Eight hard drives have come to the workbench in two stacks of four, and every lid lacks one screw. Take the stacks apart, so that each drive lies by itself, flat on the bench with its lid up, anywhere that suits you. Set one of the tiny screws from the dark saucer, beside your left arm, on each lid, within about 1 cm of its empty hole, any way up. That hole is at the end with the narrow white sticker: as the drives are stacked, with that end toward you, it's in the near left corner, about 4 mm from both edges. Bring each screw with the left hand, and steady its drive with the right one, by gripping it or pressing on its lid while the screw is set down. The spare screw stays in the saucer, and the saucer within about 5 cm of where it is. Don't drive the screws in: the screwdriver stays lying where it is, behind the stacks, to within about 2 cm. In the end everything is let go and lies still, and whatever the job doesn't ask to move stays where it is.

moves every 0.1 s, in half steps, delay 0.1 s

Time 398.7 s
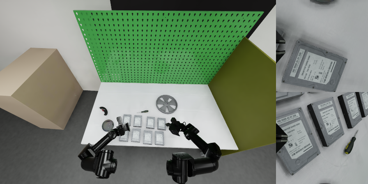C552 R583805369439568540556500583000e633722276 L457807364496590543594489533011e401752277

L424500502492470502500
L424502500492470502500
L422500502492470502500
L422502500492470502500
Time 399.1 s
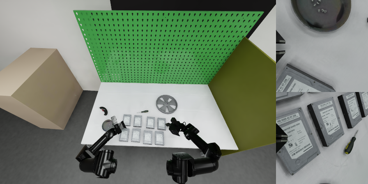C552 R583805369439568540556500583000e633722276 L442807363486592536585493552011e399750274

L422500502492470502500
L428500500492472500500
L452498502496482500500
L460502502498486502500e484482507
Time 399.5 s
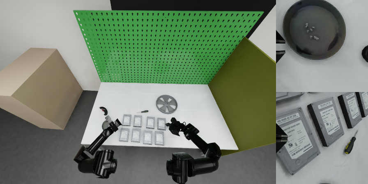C552 R583805369439568540556500583000e633722276 L429807363480594528574496567011e397748274

L460506500496484502500e484480509
L460506502496486502500
L470504502498488500500
L480502501498492500500
